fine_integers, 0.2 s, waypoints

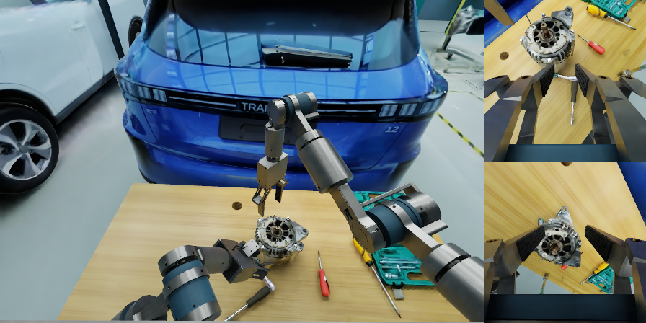R 513 -97 184, -2 -4 -100, 67 -74 2, 73. L 339 -61 174, 37 -44 -82, -78 -63 -2, 38. Base. Camera 50 -2 818, 73 0 -68, 0 -100 1
51317,-9707,18429,28990,11202,-507,7312,33879,-6105,17411,25067,-12097,8077,3816,0,0,0

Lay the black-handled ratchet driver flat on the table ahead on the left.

51330,-9709,18446,28969,11229,-414,7508,32269,-6461,12782,25497,-12990,6634,3898,5,7,0
